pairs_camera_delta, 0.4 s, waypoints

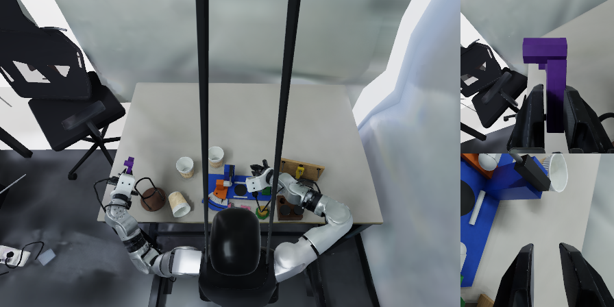R 87 60 1001, -53 -21 82, -25 -89 -39, 18. L -362 64 952, -4 -74 68, 88 29 37, 13. Camera 1061, -2 -51 -86

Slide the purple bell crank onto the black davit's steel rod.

R: position x=-36 y=+15 z=-10 rotation rx=+6.2 ry=-0.6 rz=-21.4 grip=+2 | L: position x=+57 y=-60 z=-30 rotation rx=+4.1 ry=-9.4 rz=+18.9 grip=-13
